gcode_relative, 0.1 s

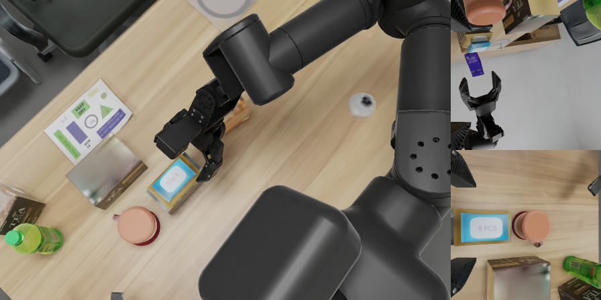R 326 -53 198, 0 50 -87, 100 0 0, 90. L 239 214 204, 61 -78 11, -25 -6 97, 108. Camera 130 21 1109, 16 -17 -97, -74 -68 0

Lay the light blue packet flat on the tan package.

T1 G91 G1 X1.7 Y-0.4 Z0.8 A0.1 B-0.2 C-0.1 S90.4
T2 G91 G1 X0.0 Y0.0 Z0.0 A0.0 B0.0 C0.0 S107.7
